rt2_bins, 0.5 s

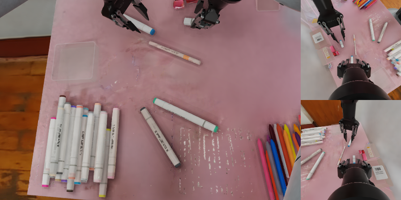R 568 -35 39, 9 51 -86, 98 -17 0, 36. L 563 89 38, -9 -20 -98, -87 49 -1, 35. Camera 152 -201 855, 26 29 -92, 8 -96 -28

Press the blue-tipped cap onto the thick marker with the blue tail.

0 131 128 128 133 127 131 164 131 131 128 132 127 128 164
